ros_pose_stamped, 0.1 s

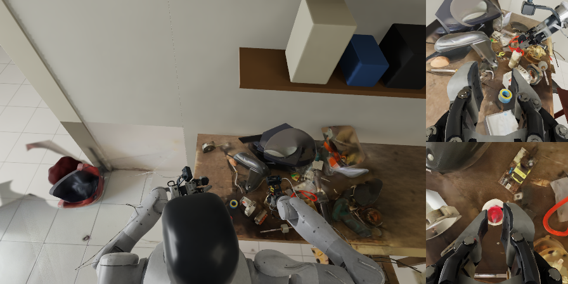R 384 -371 113, 58 6 -81, 14 -99 2, 15. L 410 -45 206, 30 -95 4, -93 -29 25, 35. Camera -89 -23 1294, 56 -3 -83, -2 -100 3
right_pose: {position: {x: 0.3838, y: -0.3713, z: 0.1126}, orientation: {x: -0.949, y: -0.070, z: -0.306, w: 0.011}}
right_gripper: {position: 0.0151}
left_pose: {position: {x: 0.4098, y: -0.0454, z: 0.2064}, orientation: {x: 0.607, y: -0.336, z: 0.524, w: 0.495}}
left_gripper: {position: 0.0350}

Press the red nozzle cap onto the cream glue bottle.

right_pose: {position: {x: 0.3839, y: -0.3727, z: 0.1188}, orientation: {x: -0.950, y: -0.070, z: -0.306, w: 0.011}}
right_gripper: {position: 0.0081}
left_pose: {position: {x: 0.4098, y: -0.0456, z: 0.2065}, orientation: {x: 0.607, y: -0.335, z: 0.524, w: 0.495}}
left_gripper: {position: 0.0364}
